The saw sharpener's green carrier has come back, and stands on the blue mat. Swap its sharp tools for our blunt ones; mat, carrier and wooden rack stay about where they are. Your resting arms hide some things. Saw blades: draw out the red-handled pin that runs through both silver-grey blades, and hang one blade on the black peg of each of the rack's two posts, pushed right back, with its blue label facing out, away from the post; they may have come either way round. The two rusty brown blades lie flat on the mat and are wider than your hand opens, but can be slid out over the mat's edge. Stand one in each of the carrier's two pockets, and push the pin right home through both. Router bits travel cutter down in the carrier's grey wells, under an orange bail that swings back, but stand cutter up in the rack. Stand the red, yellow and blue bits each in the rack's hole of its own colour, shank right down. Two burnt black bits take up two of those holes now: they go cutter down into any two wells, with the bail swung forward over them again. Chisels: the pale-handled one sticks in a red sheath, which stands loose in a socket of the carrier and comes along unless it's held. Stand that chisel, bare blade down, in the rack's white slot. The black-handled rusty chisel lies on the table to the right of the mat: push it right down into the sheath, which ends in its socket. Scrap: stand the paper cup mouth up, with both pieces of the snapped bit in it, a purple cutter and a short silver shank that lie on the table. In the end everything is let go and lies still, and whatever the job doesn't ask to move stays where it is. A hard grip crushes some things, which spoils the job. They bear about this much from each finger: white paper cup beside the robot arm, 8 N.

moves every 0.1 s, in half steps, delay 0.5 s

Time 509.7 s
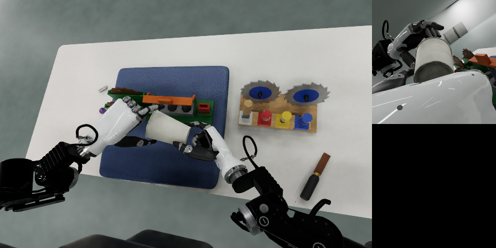C571 R470631279408483536520557580057e567606213 L457627285580560503540444572089e349592238

hold
R508500498
R515502495
R519504494
R523508495 L497502505
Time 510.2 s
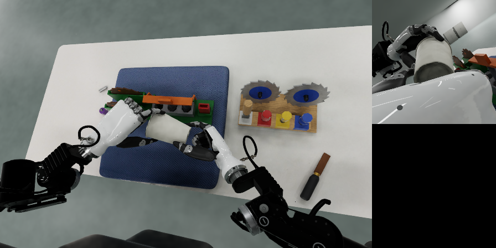C571 R470631279408483536521556580057e567606213 L457627285580560503539444573068e350594238

R541514491500502498510e517496457 L495502505
R554516486500502498510e525488446
R547504473482500502505
R534488466468496505500
R529482463466496503500
R533486462464496502500
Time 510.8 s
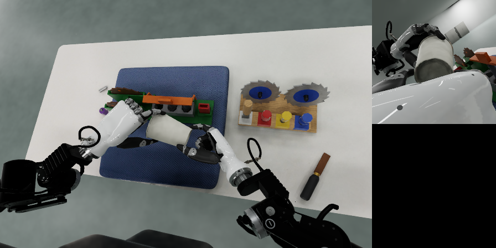C571 R473631277408482534519556581057e570604210 L457627284580560503539444573068e350594238

R534492460465496497500
R536496459466496493500
R538502457465498491496
R542508458465498489500
R546514457466500485500
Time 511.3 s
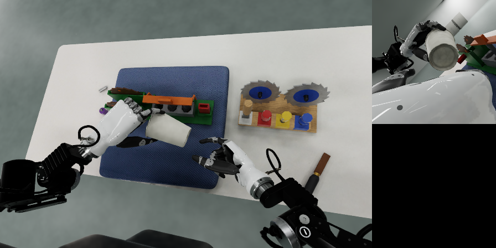C571 R482631266407488535514577562060e577594200 L457627285580560504539444573068e350594238

R549518461467502480500e507434494
R551522462469502480500e504436499
R554524466473502477500
R555526470474506475494
R556528474476506474494
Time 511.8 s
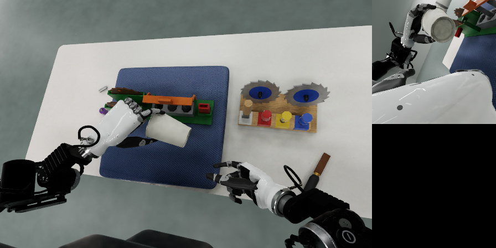C571 R491632255406505534518592536060e581582197 L457627285580560504539444573068e350594238

R557528478480506474500
R561528487484508473500
R559530489484510473500
R560530493485510470500
R556530494487510470494
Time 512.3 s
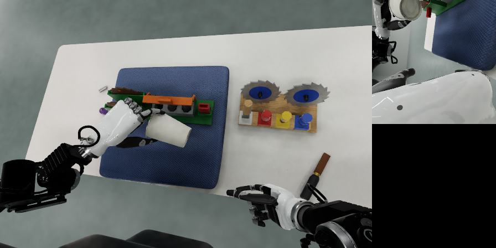C571 R503640244410532531536593508057e581568197 L457627285580560504539444573068e350594238

R557532498487510470494
R557534498488512472495
R558536502489512470500
R558536502491514469500
R556536504493516469500
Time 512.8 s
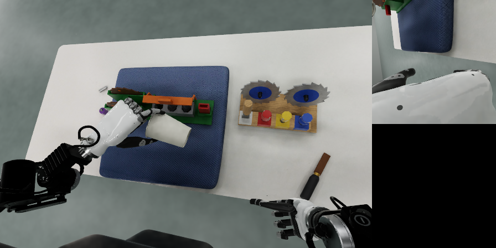C571 R518649238424558529557581488054e578556204 L457627285580560504539444573068e350594238

R557536510495516468500
R563534519496514464500
R560536520499516465500e411494591
R556534521501514467500
R534520515500508480500
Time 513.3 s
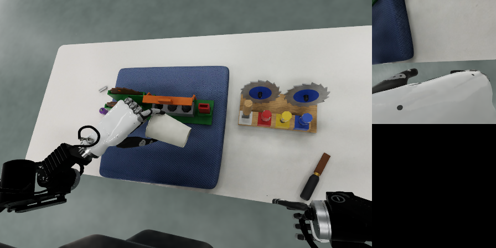C571 R533658236446579530574561471047e572553216 L457627285580560504539444573068e350594238

R527520511501510484500e455516538
R529522512502514481500e447518540
R528520515500508482500
R521516512499506486500
R517514511502506489500
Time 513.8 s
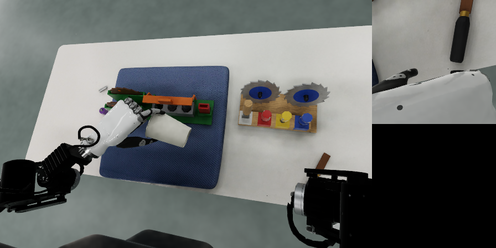C571 R546667239475590535582539458047e554549238 L457627285580560504539444573068e350594238

R510512510502506491500e461512521
R512510508502506491500e456510522
R511506512502504491500
R510506510503504493500
R510508508503504493500e464510514
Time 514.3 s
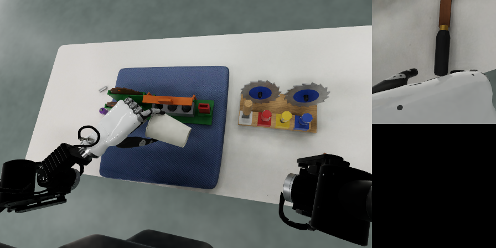C571 R553672242491593536582528450047e545554245 L457627285580560504539444573068e350594238

R508508509503504493500e452512516
R506502511
R502500508
R501498504e488500503
R501498504
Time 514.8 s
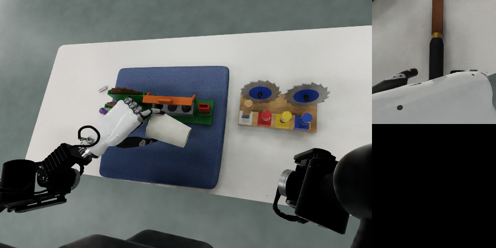C571 R555674243499592538580523445047e539556249 L457627285580560504539444573068e350594238

R501498504
hold
hold
hold
hold
